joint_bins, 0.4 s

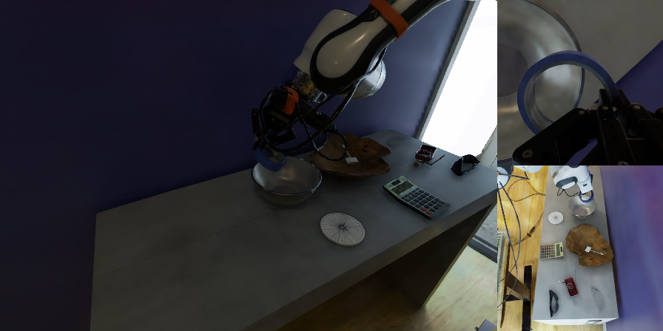R joints 30 41 7 -98 23 168 49, 636 459 156, 30 41 -86, 51 70 51, 11. Camera 162 782 458, 72 -44 -53, -53 -85 -1

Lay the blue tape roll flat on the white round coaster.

160 101 104 88 95 102 147 0
